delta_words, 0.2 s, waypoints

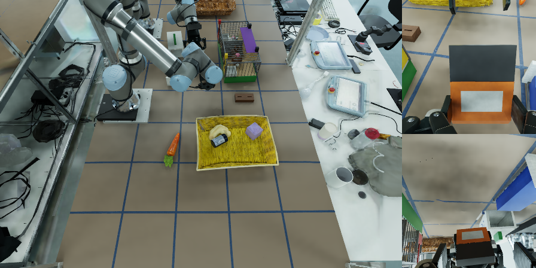R -2 816 909, -19 57 80, -98 -5 -20, 78. L -25 856 1041, 16 63 -76, -98 2 -19, 66. Camera 979, 0 87 50, 100 0 0

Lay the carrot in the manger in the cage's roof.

R left 36 down 22 near 107 tipnear 23 cw 4 close 21 L left 79 down 16 near 5 tipaway 25 cw 6 tipleft 3 close 40
